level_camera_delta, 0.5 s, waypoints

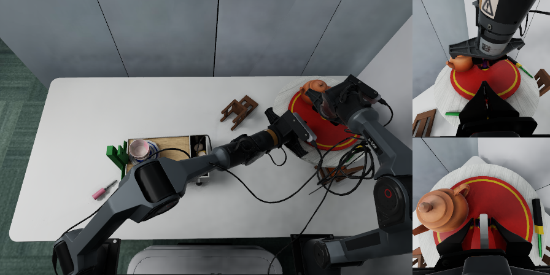R 377 676 391, 33 89 33, 71 0 -71, 35. L 286 665 344, 82 30 49, 51 1 -86, 0. Camera 837, 1 91 41, 100 -1 0

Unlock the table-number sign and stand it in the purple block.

R500500500500500499465 L500500501500500500500
